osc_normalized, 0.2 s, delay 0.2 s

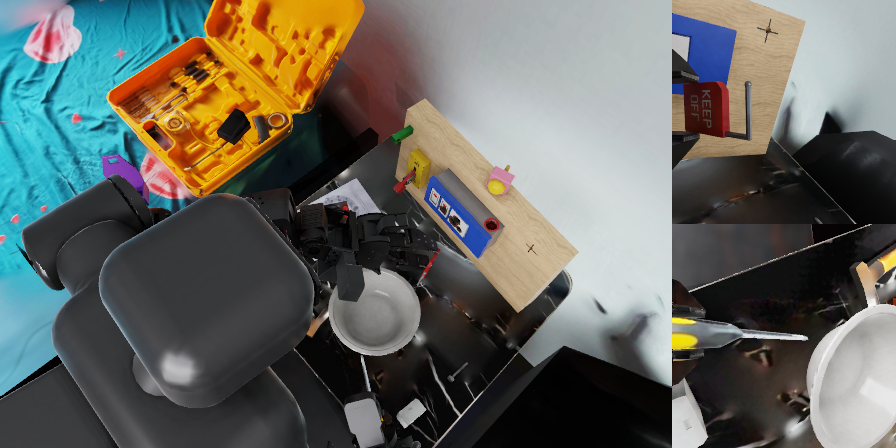R 182 -147 22, 41 44 -80, 87 -45 20, 23. L 431 -2 146, 66 -69 -31, -44 -2 -90, 37. Camera 33 -205 1086, 30 34 -89, 75 -66 0

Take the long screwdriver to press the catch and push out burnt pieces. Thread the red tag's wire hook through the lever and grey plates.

[0.000, 0.000, 0.000, 0.000, 0.000, 0.000, 1.00, 0.020, 0.059, -0.041, -0.125, 0.105, 0.147, 1.00]
